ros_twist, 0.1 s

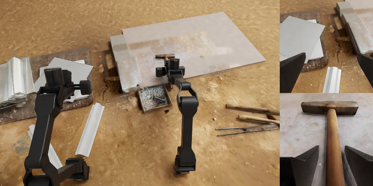R 626 -270 18, 81 0 -59, 0 -100 0, 42. L 351 246 276, 76 -3 -65, -2 -100 2, 86. Camera -119 -40 925, 53 -2 -85, -6 -100 -1

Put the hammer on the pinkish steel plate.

right_twist: {linear: {x: -0.004, y: 0.000, z: -0.004}, angular: {x: 0.00, y: 0.00, z: 0.00}}
right_gripper: {position: 0.042}
left_twist: {linear: {x: 0.000, y: 0.000, z: 0.000}, angular: {x: 0.00, y: 0.00, z: 0.00}}
left_gripper: {position: 0.086}
